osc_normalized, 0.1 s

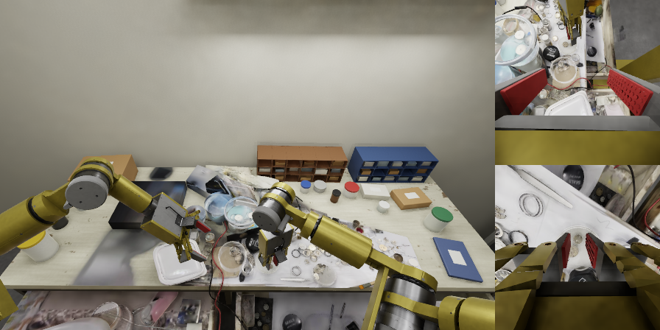R 442 -79 35, 0 0 -100, -45 89 0, 23. L 418 121 188, 0 -57 -82, -100 0 0, 83. Base. Camera 58 -2 808, 75 1 -66, 1 -100 0

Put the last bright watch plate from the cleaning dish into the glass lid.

[-0.007, -0.064, 0.027, -0.007, -0.005, 0.151, 0.00, 0.000, 0.000, 0.000, 0.000, 0.000, 0.000, -1.00, 0.000, 0.000, 0.000]
